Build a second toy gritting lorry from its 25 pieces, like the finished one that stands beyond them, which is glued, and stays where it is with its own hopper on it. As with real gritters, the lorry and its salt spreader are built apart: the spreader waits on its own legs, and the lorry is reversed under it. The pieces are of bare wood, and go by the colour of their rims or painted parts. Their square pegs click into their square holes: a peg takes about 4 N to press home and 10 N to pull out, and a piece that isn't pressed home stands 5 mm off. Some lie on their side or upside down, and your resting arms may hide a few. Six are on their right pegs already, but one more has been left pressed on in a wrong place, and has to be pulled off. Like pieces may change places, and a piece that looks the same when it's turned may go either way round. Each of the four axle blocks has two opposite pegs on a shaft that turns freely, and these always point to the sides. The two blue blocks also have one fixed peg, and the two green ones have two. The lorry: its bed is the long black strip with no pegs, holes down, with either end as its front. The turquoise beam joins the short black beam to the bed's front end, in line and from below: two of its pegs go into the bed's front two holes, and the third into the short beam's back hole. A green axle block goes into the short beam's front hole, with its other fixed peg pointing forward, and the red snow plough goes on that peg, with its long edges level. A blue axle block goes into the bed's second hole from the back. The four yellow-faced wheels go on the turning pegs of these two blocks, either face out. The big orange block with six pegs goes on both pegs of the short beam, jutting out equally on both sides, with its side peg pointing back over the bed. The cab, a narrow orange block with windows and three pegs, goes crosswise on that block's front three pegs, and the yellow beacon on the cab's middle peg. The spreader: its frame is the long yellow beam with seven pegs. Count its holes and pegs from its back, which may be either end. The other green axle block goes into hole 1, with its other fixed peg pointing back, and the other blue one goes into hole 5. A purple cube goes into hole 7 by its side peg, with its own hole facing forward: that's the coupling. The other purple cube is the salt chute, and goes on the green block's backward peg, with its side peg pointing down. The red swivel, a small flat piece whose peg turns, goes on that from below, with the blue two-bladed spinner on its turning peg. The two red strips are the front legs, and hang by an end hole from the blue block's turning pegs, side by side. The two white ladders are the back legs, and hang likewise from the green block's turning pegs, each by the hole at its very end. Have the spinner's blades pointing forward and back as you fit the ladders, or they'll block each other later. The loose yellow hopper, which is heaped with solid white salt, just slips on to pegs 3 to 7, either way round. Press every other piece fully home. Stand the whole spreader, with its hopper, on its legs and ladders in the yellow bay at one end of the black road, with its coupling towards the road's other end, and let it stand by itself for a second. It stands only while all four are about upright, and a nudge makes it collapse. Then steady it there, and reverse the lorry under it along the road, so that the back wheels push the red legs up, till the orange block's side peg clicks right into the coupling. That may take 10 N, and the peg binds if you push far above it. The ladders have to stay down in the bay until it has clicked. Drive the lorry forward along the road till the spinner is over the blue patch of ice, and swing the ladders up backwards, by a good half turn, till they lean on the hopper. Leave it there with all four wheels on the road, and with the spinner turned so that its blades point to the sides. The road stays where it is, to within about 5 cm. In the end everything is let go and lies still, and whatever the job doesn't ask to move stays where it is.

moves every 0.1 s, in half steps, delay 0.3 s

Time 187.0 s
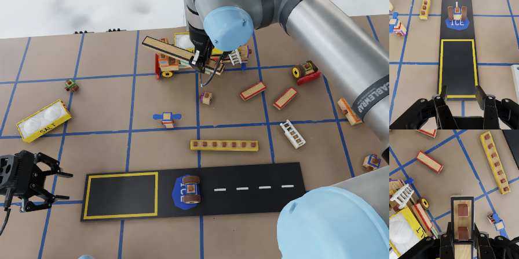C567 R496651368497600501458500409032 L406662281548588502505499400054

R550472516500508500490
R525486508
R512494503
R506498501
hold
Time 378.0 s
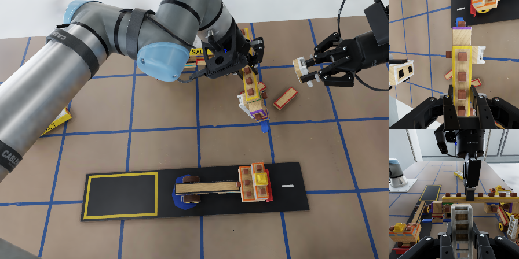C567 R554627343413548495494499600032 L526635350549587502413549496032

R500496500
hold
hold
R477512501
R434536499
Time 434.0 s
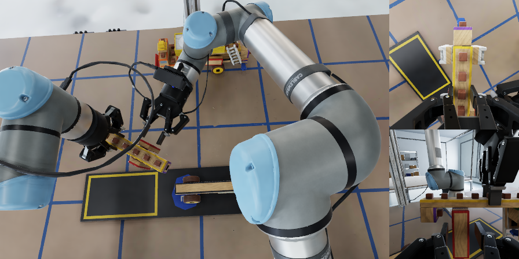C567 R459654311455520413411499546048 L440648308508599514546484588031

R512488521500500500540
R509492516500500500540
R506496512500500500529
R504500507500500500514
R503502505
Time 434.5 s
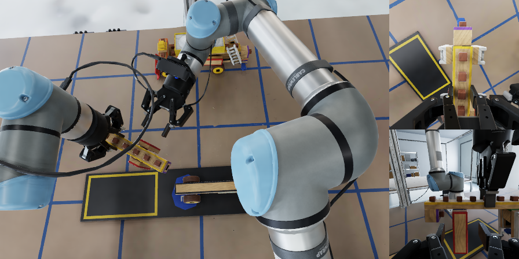C567 R461650315455520413411500546066 L440648308508599514546484588031

R503502505
R503502503
R501502502
hold
hold
hold
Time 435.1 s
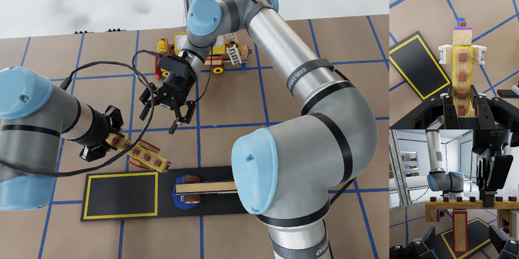C567 R462650316455520413411499546088 L440648308508599514546484588031

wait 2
L499502498498498500490
L497504493
L495510487496492501490
L492516480495488503490
L488522471495482503490
L487524466493480504490
L488526464493480504490
L486526464493478504490
L486528462493478503490
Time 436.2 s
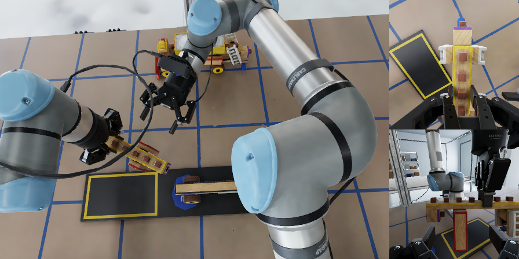C567 R462650316455520413411499546088 L439650306507599512542486590031

L486528462493478503490
L486528462493478503490
L486528462491478502490
L486528462491478502490
L486528462491478502490
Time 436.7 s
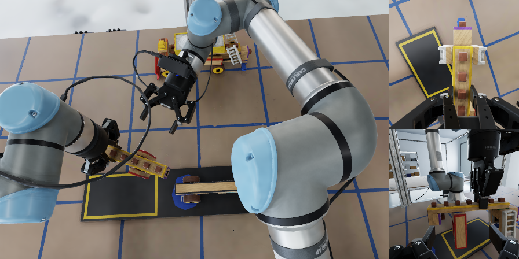C567 R462650316455520413411499546088 L437653301504599510533490594031

L484528463491478502490
L484528463491478502490
L484528463491478502490
L484528461491478502490
L486528462491478502490
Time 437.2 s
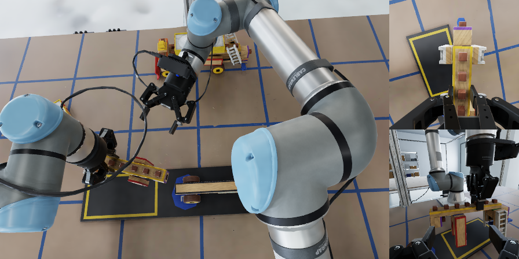C567 R462650316455520413411499546088 L435658295502600505521494598031

L486528462491478502490
L486528462491480502490
L486526464494480501490
L489522469494482501490
L488520471494484501490
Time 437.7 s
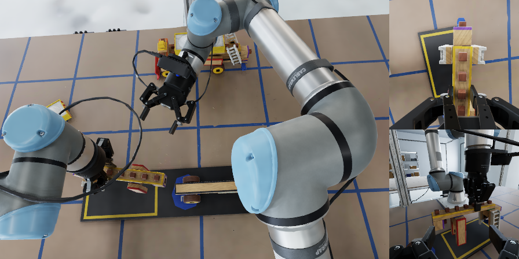C567 R462650316455520413411499546088 L433662290500600501510499600031

L490520473494484501490
L489520475494486501490
L491520477496488501490
L492520482496490499490
L493520484498490500490
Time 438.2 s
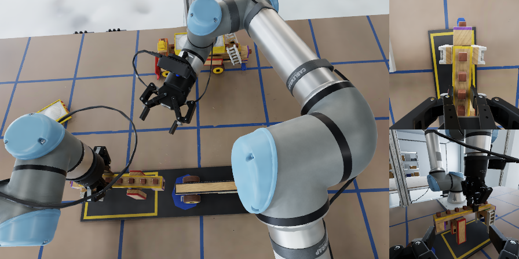C567 R462650316455520413411499546088 L431665285500600498501502600031

L494518488498492500490
L496518491499494498490
L497516495
L499516498
L499516498
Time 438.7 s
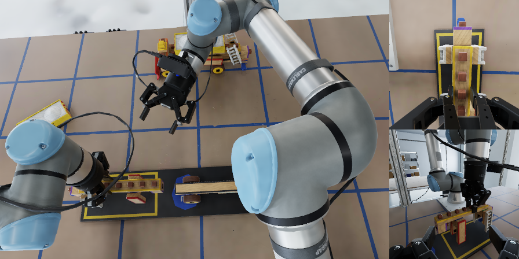C567 R462650316455520413411499546088 L430668283500600496496504600031

L500514498
L500514498
L500510500
L500510500
L500510500
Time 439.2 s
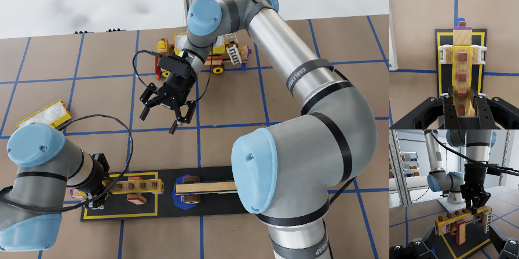C567 R462650316455520413411499546088 L430670282501600495494505600031

L500510500
L498510500
L498510500
L498510500
L498508500
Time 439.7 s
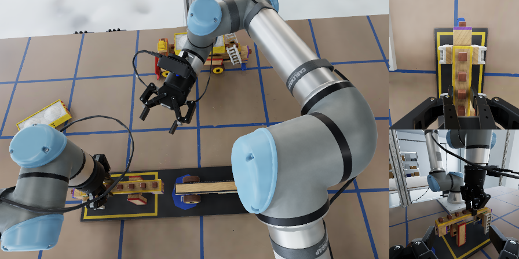C567 R462650316455520413411499546088 L430671282501600495494505600031

L496508499
L494506499
L494504499
L494504499
L496504499
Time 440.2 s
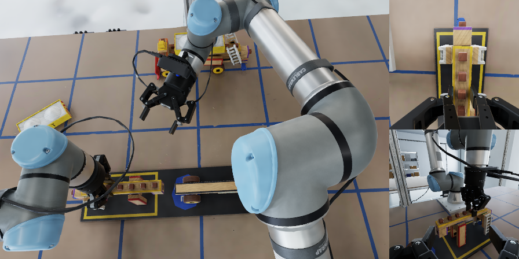C567 R462650316455520413411499546088 L429672282501600495494505600031

L496502499
L498502500
L498502500500500502490
hold
hold
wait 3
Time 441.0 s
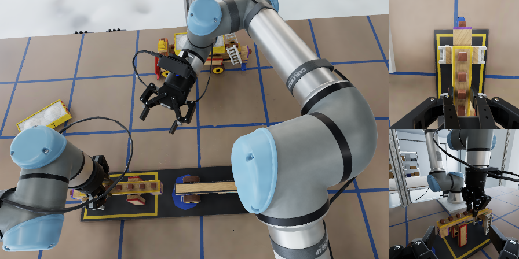C567 R462650316455520413411499546088 L428673282501600495494505600031

hold
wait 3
L502500500500500500520
L502500500500500500520
L502496500500500500520
L502490500500500500520
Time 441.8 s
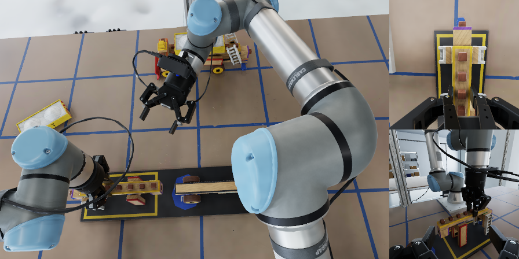C567 R462650316455520413411499546088 L428673282500600495494505600031

L502480500500500500515
L502470500
L500462500
L500458500
L500458502500500500536
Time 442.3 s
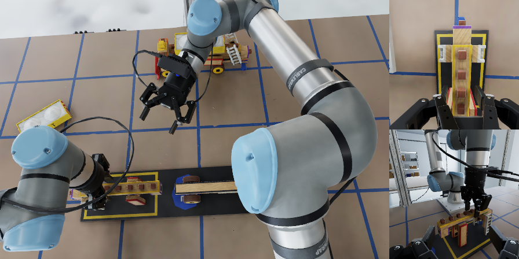C567 R462650316455520413411499546088 L428672282500600495494505600051

L500460502500500500536
L500468502500500500536
L500476500500500500536
L500484500500500500521
L502488500500500500505
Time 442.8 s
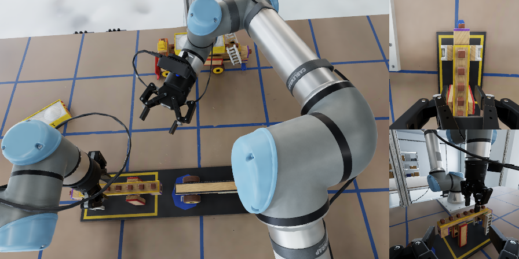C567 R462650316455520413411499546088 L428667282500600495494505600051

L502492500
L502494500
L500496500
hold
hold
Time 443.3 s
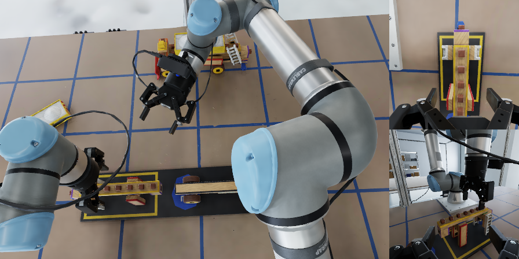C567 R462650316455520413411499546088 L428665282500600495494505600087

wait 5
L500500502
L496500507500506500500
L492500515500512498500
L488500524500522498500
L482500535500530498500
L476498544502538499500
L469498552502546499500
L463498561502554499500
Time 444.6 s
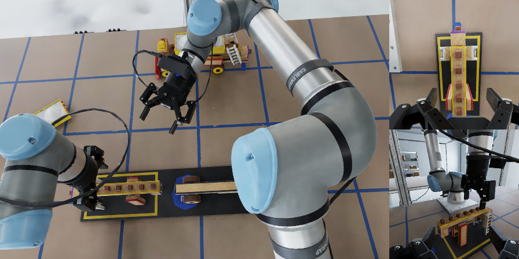C567 R462650316455520413411499546088 L428664283500600495497505600087

L458500566503560497500
L452500573501566496500
L447502576501570496500
L445504580501572496500
L441504579502574499500
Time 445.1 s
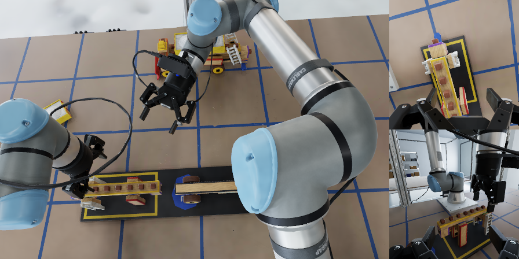C567 R462650316455520413411499546088 L424663290500600496520504598087

L438506580502574499500
L437508578502574499500
L435510575502574499500
L434512573502570499500
L435512567500568498500
